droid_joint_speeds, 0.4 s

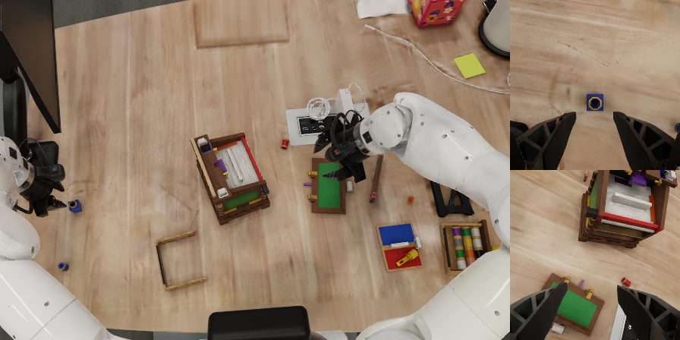R joints -138 46 118 -94 48 -14 45, 453 -180 203, 10 46 -88, 90 33 27, 54. L joints 156 49 -90 -54 -71 -18 -56, 450 473 95, 4 -18 -98, -98 -21 0, 40. Camera 16 -1 1169, 40 -2 -91, -7 -100 -1

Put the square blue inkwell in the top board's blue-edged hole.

[-0.18, -0.40, -0.11, 0.55, 0.74, 0.11, 0.51, 0.34, 0.00, -0.01, 0.00, -0.01, 0.00, 0.01, 0.01, 0.48]
